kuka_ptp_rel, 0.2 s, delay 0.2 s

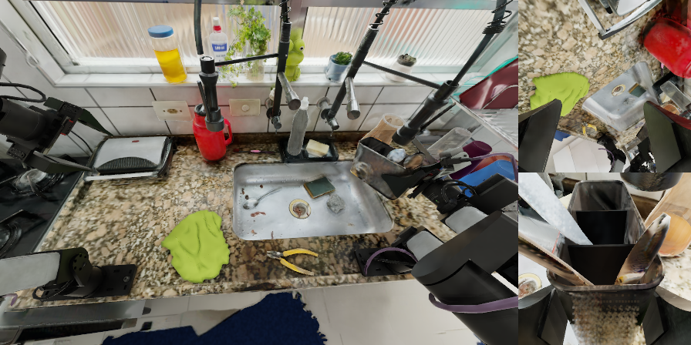R joints -59 45 8 12 -78 -27, 224 -456 132, 94 34 -9, 35 -94 4, 64. L joints 3 69 78 -77 11 -62, 235 349 251, 39 -17 -90, 80 -42 43, 87. Camera -83 0 561, 60 -7 -79, -7 -100 3

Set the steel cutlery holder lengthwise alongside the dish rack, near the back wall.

R: PTP_REL {A1 0.02, A2 -0.08, A3 -0.13, A4 0.40, A5 0.03, A6 0.44}
R: GRIP(23.3)
L: GRIP(86.7)
